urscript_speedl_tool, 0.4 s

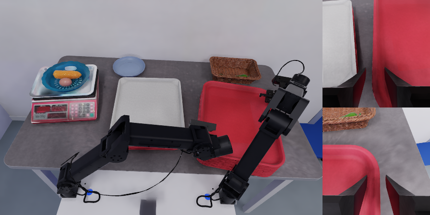R 574 727 694, 12 78 62, 98 0 -20, 34. L 189 721 466, 14 66 74, 98 0 -19, 34. Camera 840, 3 76 65, 100 -4 0

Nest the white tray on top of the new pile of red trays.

speedl(in_tool([0.056, -0.056, -0.062, 0.00, 0.01, 0.00]), a=5) # right
rq_move(152) # right
speedl(in_tool([0.062, -0.056, -0.052, 0.00, 0.00, 0.00]), a=5) # left
rq_move(155) # left
